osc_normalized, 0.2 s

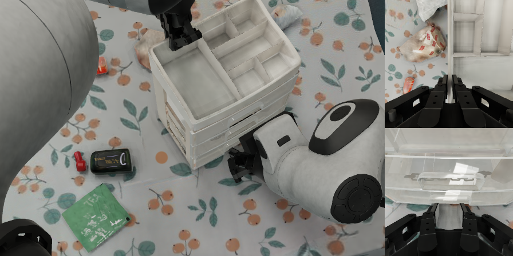R 414 -145 27, 59 18 -79, 30 -95 0, 33. L 550 -47 242, 0 0 -100, -96 -29 0, 7. Camera 118 39 876, 39 -11 -91, -26 -97 0

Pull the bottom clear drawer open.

[0.030, 0.005, -0.006, 0.000, 0.000, 0.000, 0.20, 0.000, 0.000, 0.000, 0.000, 0.000, 0.000, 0.99]
